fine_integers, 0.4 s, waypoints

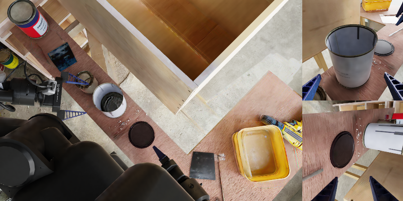R 173 34 87, 4 84 -54, 3 54 84, 51. L 122 344 123, 66 -67 -34, -72 -70 0, 103. Camera 152 42 985, 15 15 -98, 71 -70 0
17311,3368,8718,714,27378,14914,5125,12154,34396,12287,20860,-8776,14593,10264

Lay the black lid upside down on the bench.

done
